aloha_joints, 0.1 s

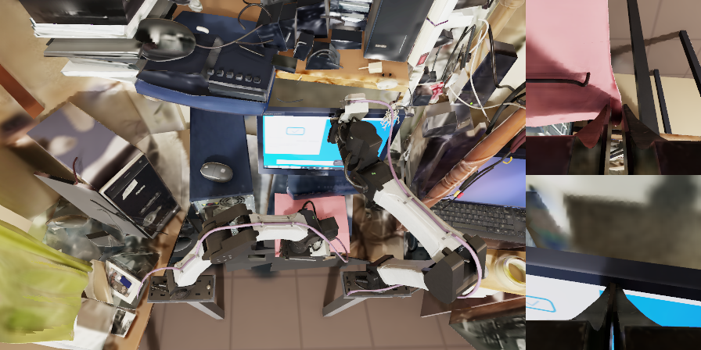R joints 29 72 64 5 24 1, 399 -168 359, 99 9 -5, 9 -100 0, 0. L joints -74 125 88 -59 0 15, 106 -21 8, -3 9 -100, -100 -2 2, 9. Camera -169 40 1002, 51 0 -86, -2 -100 -1
[-1.284, 2.181, 1.544, -1.027, -0.001, 0.260, 0.10, 0.503, 1.259, 1.114, 0.093, 0.411, 0.018, 0.00]

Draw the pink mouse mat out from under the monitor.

[-1.365, 2.070, 1.463, -0.983, 0.000, 0.137, 0.00, 0.480, 1.285, 1.115, 0.134, 0.394, 0.002, 0.00]
